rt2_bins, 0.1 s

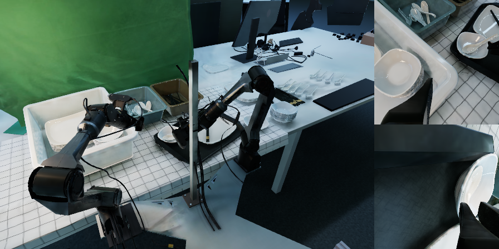R 227 -92 64, 63 16 -76, 72 23 65, 21. L 209 139 225, 55 -48 -69, -66 -75 -1, 100. Camera -569 300 772, 72 -38 -59, -47 -88 0

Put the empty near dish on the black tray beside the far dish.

0 125 113 138 128 128 113 200 128 128 128 128 128 128 0
